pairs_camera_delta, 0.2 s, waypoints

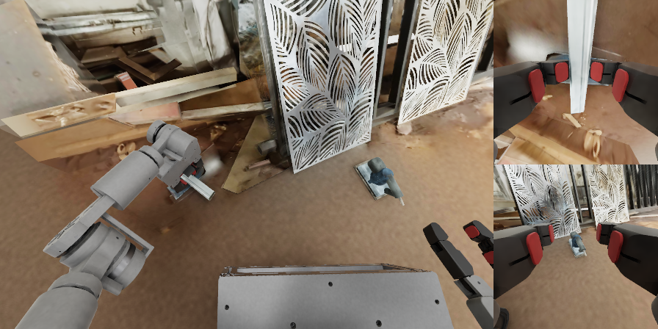R 620 193 605, -4 -74 67, 100 -3 3, 106. L -263 59 936, -9 32 94, -63 72 -30, 20. Camera 941, 2 -35 -94

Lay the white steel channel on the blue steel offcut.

R: position x=+0 y=+0 z=+0 | L: position x=-1 y=-2 z=+6 rotation rx=+0.0 ry=+0.6 rz=+1.5 grip=-9
